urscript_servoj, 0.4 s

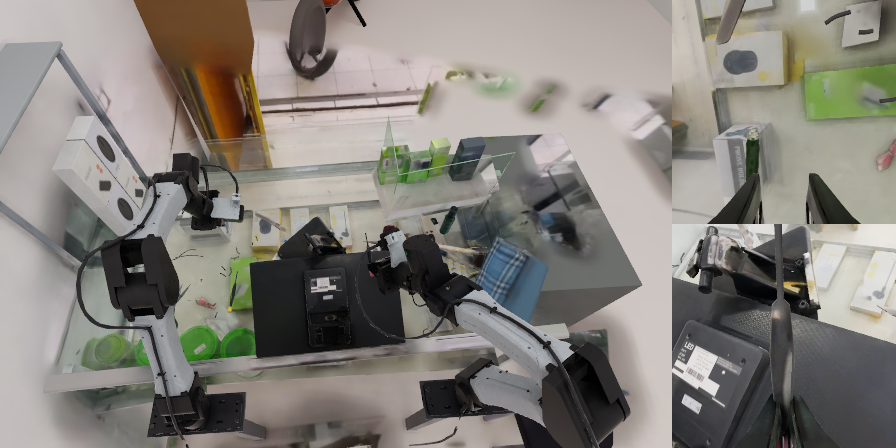R joints 29 67 36 -8 -14 12, 281 -111 131, 55 57 -61, 49 -81 -31, 7. L joints 2 123 103 -56 12 95, 474 287 78, 25 -21 -95, -96 5 -26, 24. Camera -103 -3 937, 53 -3 -85, -6 -100 0
servoj([0.4998, 1.1671, 0.6256, -0.1397, -0.2378, 0.2181]) # right
rq_move(237) # right
servoj([0.0266, 2.1464, 1.8031, -0.9807, 0.2169, 1.6499]) # left
rq_move(193) # left

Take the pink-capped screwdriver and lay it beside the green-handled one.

servoj([0.5085, 1.2685, 0.5426, 0.2765, -0.3666, 0.1224]) # right
rq_move(255) # right
servoj([0.0257, 1.9210, 1.5410, -0.8102, 0.4675, 1.4820]) # left
rq_move(189) # left
